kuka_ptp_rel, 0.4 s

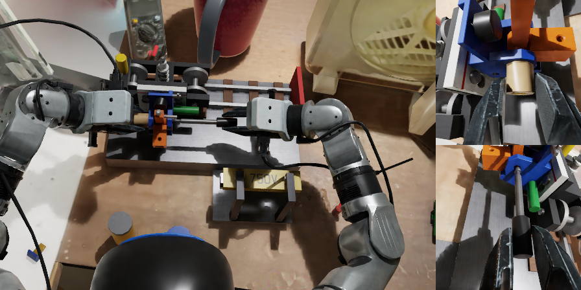R joints -59 -55 36 27 35 -10 68, 362 -92 99, 24 86 -45, 91 -4 40, 16. L joints -71 54 -42 18 -25 10 -69, 369 58 95, 22 -77 -60, -93 3 -38, 22. Camera -3 -2 716, 46 -10 -88, -5 -99 9

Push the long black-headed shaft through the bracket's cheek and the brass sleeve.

R: PTP_REL {A1 -0.16, A2 0.43, A3 0.26, A4 -0.84, A5 -0.30, A6 0.85, A7 -0.85}
R: GRIP(0.0)
L: GRIP(0.0)
